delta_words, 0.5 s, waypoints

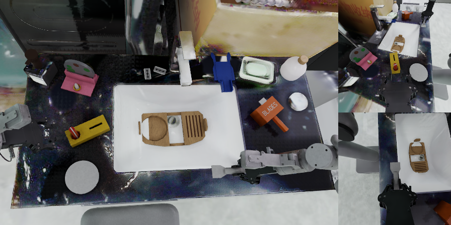R 311 810 125, -54 84 -1, -5 -2 100, 16. L -219 751 207, 72 62 32, 40 1 -92, 31. Camera 1012, 12 93 35, 99 -13 0

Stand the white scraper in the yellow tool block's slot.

R left 119 up 47 away 73 tipaway 24 ccw 23 tipright 6 close 16 L right 0 tipaway 0 open 1
